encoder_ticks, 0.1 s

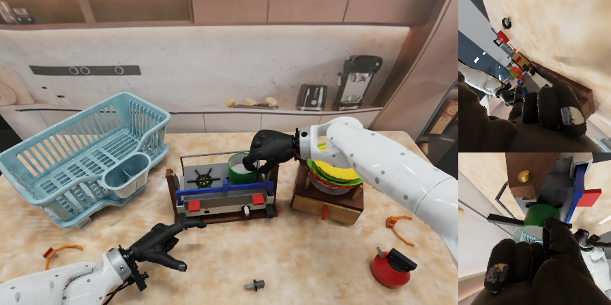R joints -32 -55 21 -60 -60 -47 -17, 527 -66 170, -24 34 -91, -54 -83 -17, 1, tips 6 -145 177, -1 -154 177, -10 -140 106, 3 -137 95, 18 -130 87. L joints 62 -36 -7 -84 4 -30 32, 342 89 87, -29 -96 -5, 95 -28 -16, 90, tips -43 99 185, -39 211 186, -15 141 92, 4 140 85, 17 139 82. Camera 92 -13 692, 70 2 -71, 2 -100 -1
1686,1422,2284,1361,1363,1509,1852,1,6,-145,177,-1,-154,177,-10,-140,106,3,-137,95,18,-130,87,2754,1640,1967,1093,2092,1706,2415,90,-43,99,185,-39,211,186,-15,141,92,4,140,85,17,139,82

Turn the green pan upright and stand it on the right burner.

1682,1418,2279,1372,1352,1515,1839,0,6,-145,177,-1,-154,177,-10,-140,106,3,-137,95,18,-130,87,2754,1640,1967,1093,2092,1706,2415,93,-43,99,185,-39,211,186,-15,141,92,4,140,85,17,139,81
